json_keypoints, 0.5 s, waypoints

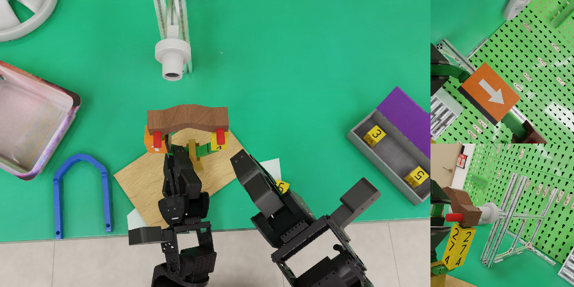R 412 -52 290, 86 46 -21, 1 -42 -91, 29. L 488 74 123, 98 15 14, 2 -72 70, 12. Camera 207 4 978, 33 -1 -94, -4 -100 0
{"right": {"points": [308.2, -107.4, 314.6, 411.5, -41.9, 311.6, 411.9, -62.5, 267.7]}, "left": {"points": [370.8, 55.8, 106.7, 488.5, 62.8, 134.1, 488.0, 85.8, 111.7]}}

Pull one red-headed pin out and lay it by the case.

{"right": {"points": [353.3, -84.2, 299.7, 455.7, -17.2, 297.6, 456.2, -36.4, 253.8]}, "left": {"points": [371.0, 55.7, 108.4, 488.5, 67.1, 132.0, 488.3, 81.4, 118.0]}}
